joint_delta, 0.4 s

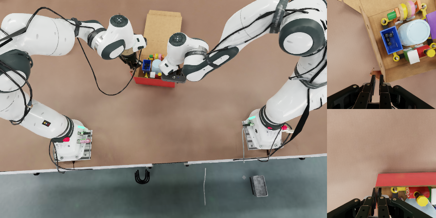R joints 18 22 40 -130 -24 144 -92, 264 -64 80, -1 0 -100, 18 98 -1, 6. L joints -32 3 -18 -140 1 142 -21, 318 166 138, -1 1 -100, -50 -87 0, 12. Camera -255 16 1139, 31 0 -95, -6 -100 -1

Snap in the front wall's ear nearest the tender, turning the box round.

R500500500500500500500494 L489494501470498531324499
